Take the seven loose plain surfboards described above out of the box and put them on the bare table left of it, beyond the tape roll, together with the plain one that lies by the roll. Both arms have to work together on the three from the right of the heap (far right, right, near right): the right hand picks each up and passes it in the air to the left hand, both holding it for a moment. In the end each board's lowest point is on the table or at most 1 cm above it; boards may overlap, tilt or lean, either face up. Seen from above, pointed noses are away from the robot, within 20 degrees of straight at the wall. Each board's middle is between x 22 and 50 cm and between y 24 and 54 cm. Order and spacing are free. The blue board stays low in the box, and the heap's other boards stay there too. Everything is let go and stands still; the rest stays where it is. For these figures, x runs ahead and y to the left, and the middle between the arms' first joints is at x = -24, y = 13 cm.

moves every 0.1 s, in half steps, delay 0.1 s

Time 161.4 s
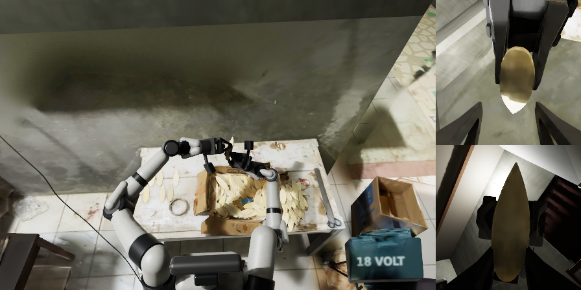C555 R505735406433426504437560548029e551774325 L506731413584543533446573542052e409715335

L506512508500496504500
L508512508
L510510506
L510510506
L510512506
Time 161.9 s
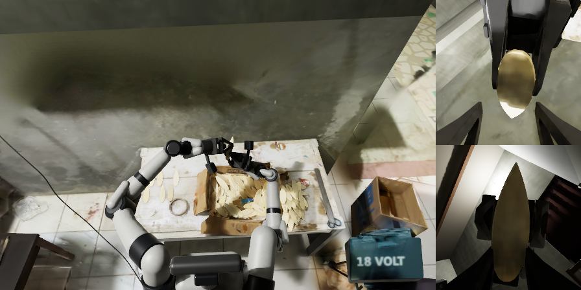C555 R505735406433426504437560548029e551774325 L507732414584543534445573541052e410716336

L508512506
L508512506
L508512506
L510512506
L506510506
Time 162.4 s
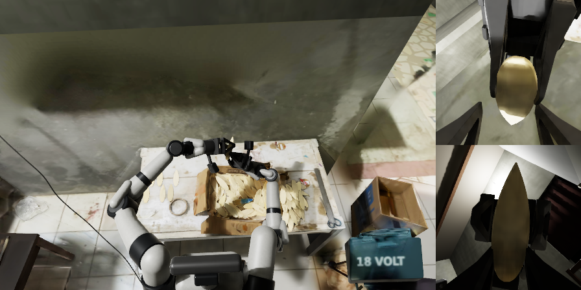C555 R505735407433426504437560548029e551774325 L509733414584543534445573541052e411716337

L502508504
L500508504
L500508504
L500508504
L500506504
L502504502
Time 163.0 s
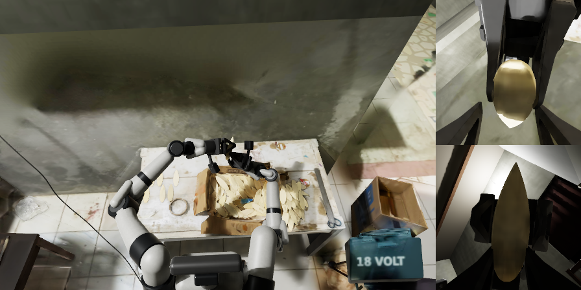C555 R505735407433426504437560548029e551774325 L510734415583544534445573541052e412717337

hold
hold
hold
L500500502500500502495
L500500502500500502495
L500500498500500500494
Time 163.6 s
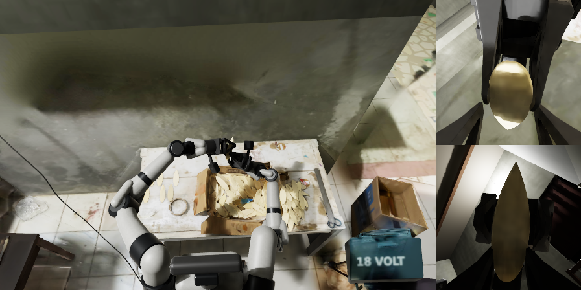C555 R505735407433426504437560548029e551774325 L510735415582545535444572540048e412717337

L500500496500500500494
L500498496500500500494
L500498500500500500494
L500498500500500500494
L500498500500500500494
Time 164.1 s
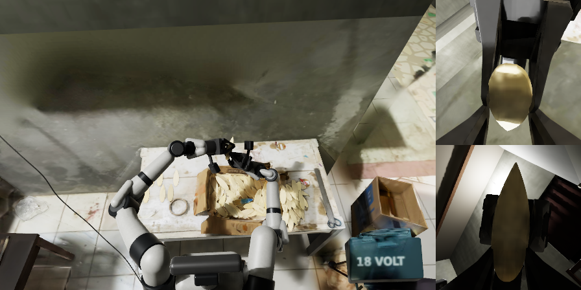C555 R505735407433426504437560548029e551774325 L510735415582545535444572540036e412717337

L500498500500500500494
L500500500500500500494
L500500500500500500494
L500500500500500500494
L500500500500500500495
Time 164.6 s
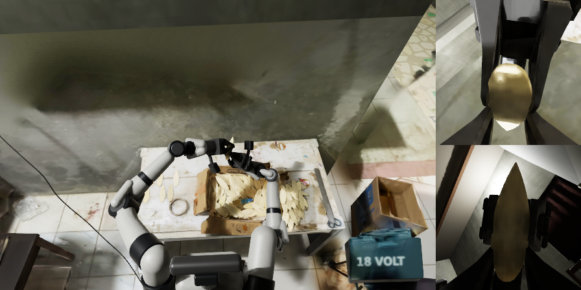C555 R505735407433426504437560548029e551774325 L510735415582545535444572540029e412717337

L500500500500500500495
L500500500500500500507
hold
hold
hold
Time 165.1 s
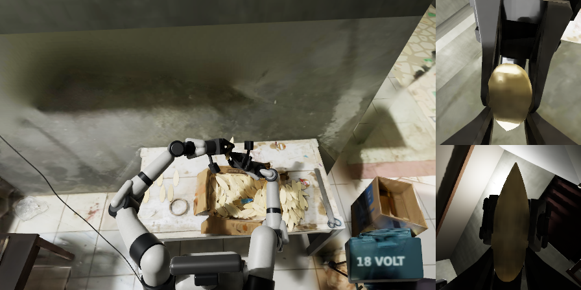C555 R505735407433426504437560548029e551774325 L510735415582545535444572540029e412717337

R500500500500500500517
R500500500500500500517
R500500500500500500511
hold
hold
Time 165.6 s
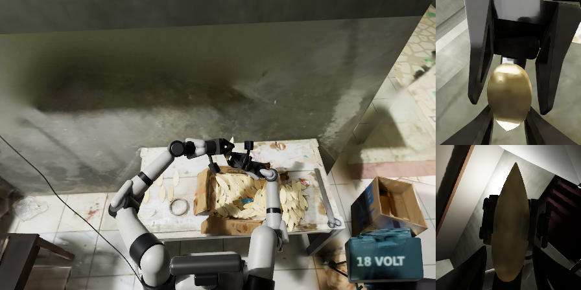C555 R505735407433426504437560548045e551774325 L510735415582545535444572540029e412717337

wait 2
R506506498
R510512498
R512514499
R512516501
R512514501
R510514500
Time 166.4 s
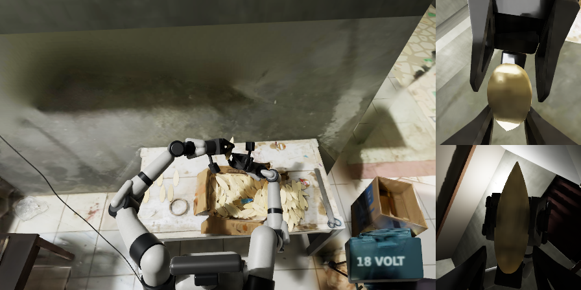C555 R507737406433426504436560548045e552773324 L510735415582545535444572540029e412717337

R508510500
R506510500
R506510500
R508510500
R508510500
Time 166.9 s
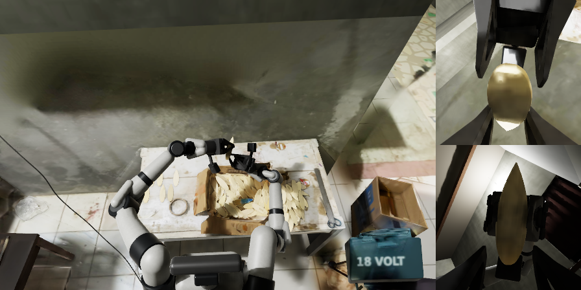C555 R509739406433425504436560548045e553773324 L510735415582545535444572540029e412717337

R506510500
R506508498
R506510498
R506510500
R506510500
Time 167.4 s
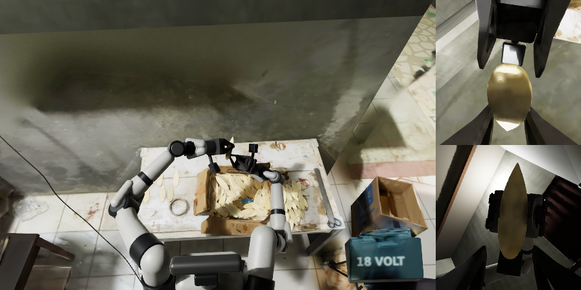C555 R511740406433425504436560548045e555773324 L510735415582545535444572540029e412717337

R504510498
R504508498
R502506500
hold
hold
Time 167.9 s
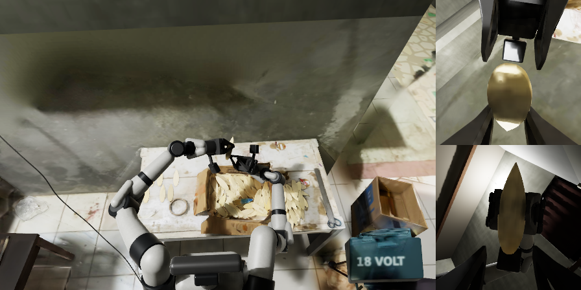C555 R512742406433426504436560548045e555772323 L510735415582545535444572540029e412717337

hold
L491512512500496502500e500504500
L466546541500488508500e502510502
L426596579499476518500e506520504
L387650599497468528500e510532506
L357688598494464536500e512540507
L332710578492464542500e516546507
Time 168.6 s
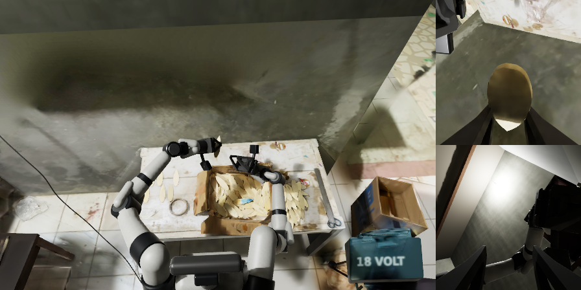C555 R512742406433426504436560548045e556772323 L491757432565558549425560528029e414721338

L314722550488468547500e518548505
L303724513484472551500e520548505
L309708479482478551500e518546503
L328680456480484547500e518542501
L354642445482490541500e516534501
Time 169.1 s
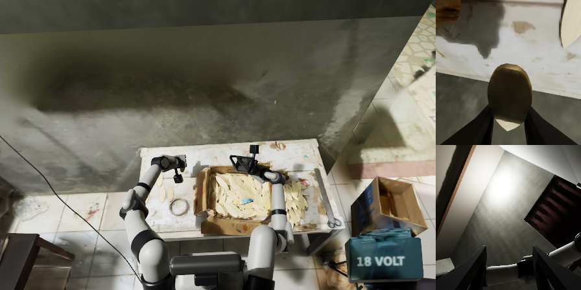C555 R512742406433426504437560548045e556772323 L440811438516584552402520499029e417731339

L396602447485494531500e512526501
L444558465491498518500e508516500
L486520489e506506502
L504502502
L506498502
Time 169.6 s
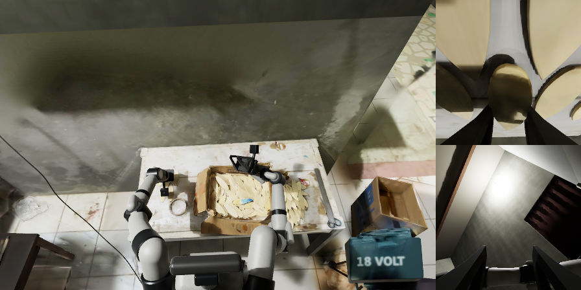C555 R512742406433426504437560548045e556772323 L420830429496590543400499493029e419736339

hold
hold
L502498502
hold
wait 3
L500500500500500498516
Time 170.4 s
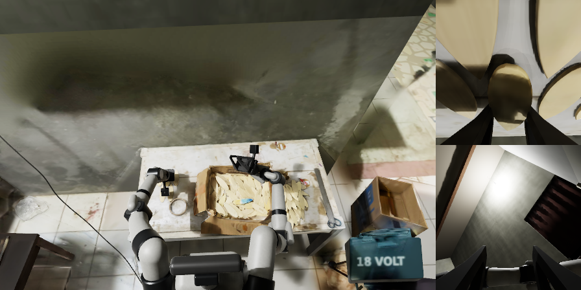C555 R512742406433426504437560548045e556772323 L421830429497590544400500494029e419736339

L500500500500500500516
L500500502500500500510
hold
hold
hold
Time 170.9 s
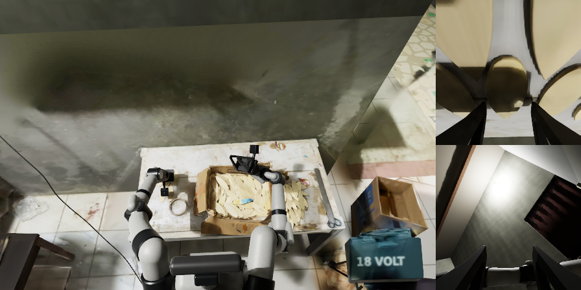C555 R512742406433426504437560548045e556772323 L420830429497590544400500494043e419736339

L504472500
L502446498
L500414490
L497404476
L501404468
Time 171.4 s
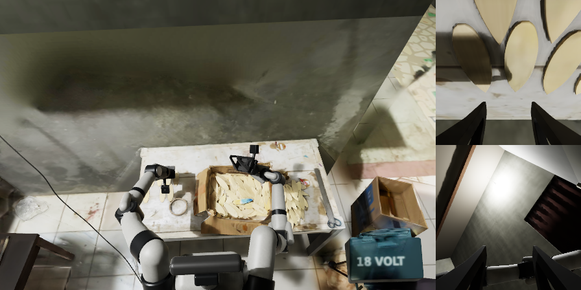C555 R512742406433426504437560548045e556772323 L424818428499590544400501495043e412729335

L500404466
L501418468
L501432474
L495466482
L492494490
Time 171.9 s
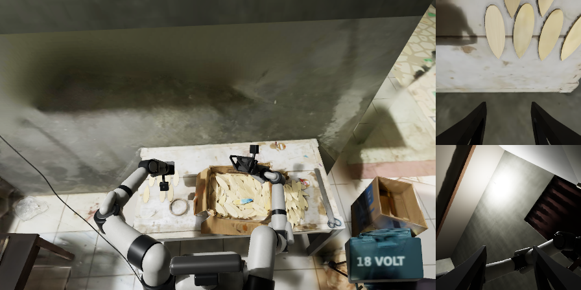C555 R512742406433426504437560548045e556772323 L427797422498589545400501495043e402715328

L494508492
L496508492
L496508492
L496508492
L498506494
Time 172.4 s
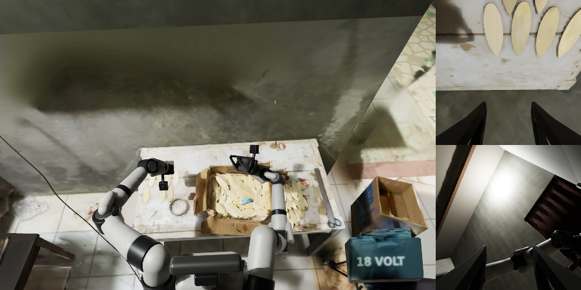C555 R512742406433426504437560548045e556772323 L426796422498589545400500495043e402714327

L498504496
hold
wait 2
R490510502500500492500e504498500
R464538504499502470500e512492501
R436580507499504442500e526484499
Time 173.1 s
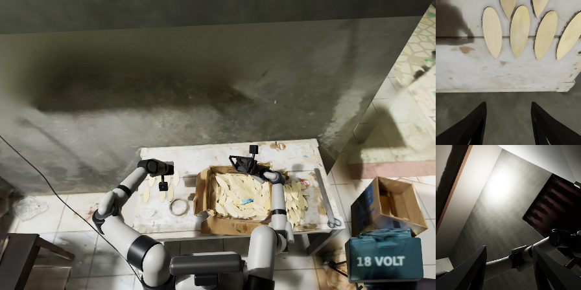C555 R510744406429429505440563548045e557772323 L426797421497590545400500494043e402714327

R428624509500506414500e538474500
R444658507505508396500e546466502
R484682509511510386500e550458500
R528692509517510383500e552454498
R573680513525510383500e552450494
